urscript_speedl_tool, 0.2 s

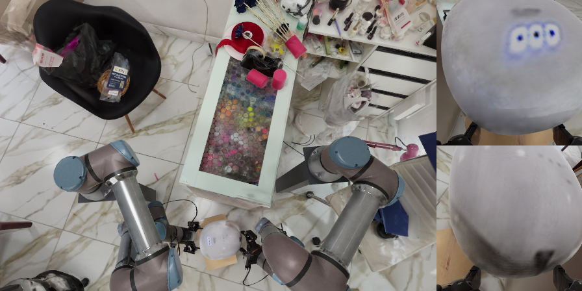R 110 1389 -108, -51 76 40, 9 -41 91, 88. L -95 1400 -104, 59 79 -16, -12 -11 -99, 88. Camera 1858, 0 96 27, 100 1 0

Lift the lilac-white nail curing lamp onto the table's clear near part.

speedl(in_tool([0.071, 0.084, -0.133, 0.00, 0.00, 0.00]), a=5) # right
rq_move(0) # right
speedl(in_tool([0.115, 0.000, -0.125, -0.01, 0.01, 0.01]), a=5) # left
rq_move(0) # left
